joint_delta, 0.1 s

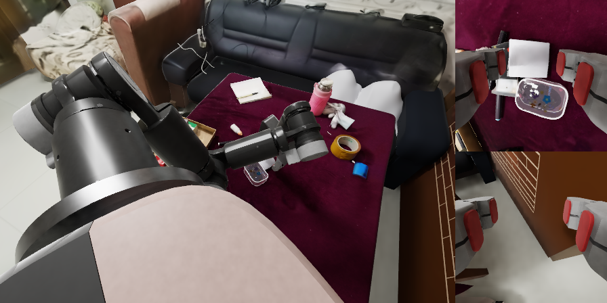R joints -108 91 -112 111 -28 -49 -154, 538 -417 40, 75 -1 -66, -1 -100 1, 106. L joints -110 -111 114 -86 33 107 -21, 465 424 59, 22 30 -93, 5 -95 -30, 85. Torso joints 118. Base. Head 58 52. Camera 42 66 776, 33 52 -79, 85 -53 0

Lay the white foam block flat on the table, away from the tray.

L505517514496483502488501 B500500500 E500500
